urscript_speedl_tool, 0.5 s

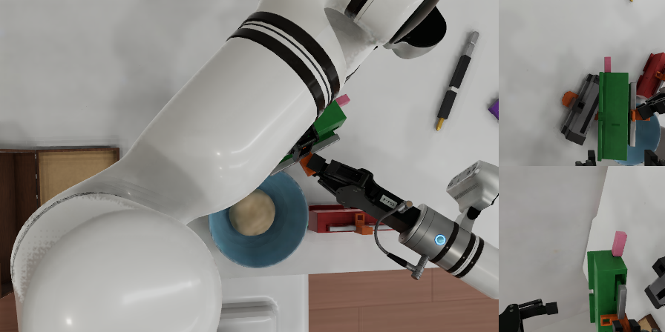R 238 669 -6, -81 28 51, 13 95 -30, 11. L 164 592 44, 10 98 -19, 47 -21 -86, 58. Camera 854, 22 98 -1, 98 -22 0

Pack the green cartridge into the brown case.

speedl(in_tool([-0.007, -0.006, 0.022, 0.15, -0.06, -0.16]), a=5) # right
rq_move(255) # right
speedl(in_tool([0.001, 0.000, 0.001, 0.00, 0.00, 0.00]), a=5) # left
rq_move(0) # left
